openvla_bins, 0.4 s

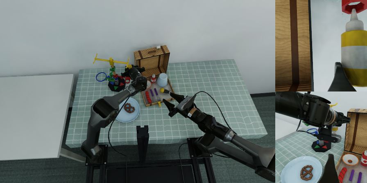R 157 32 805, -69 -55 48, 72 -57 40, 49. L -51 -151 988, -33 -51 79, -94 28 -21, 34. Camera 981, -2 -50 -87

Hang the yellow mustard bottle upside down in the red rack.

128 128 128 128 128 128 128 127 132 135 128 128 128 0
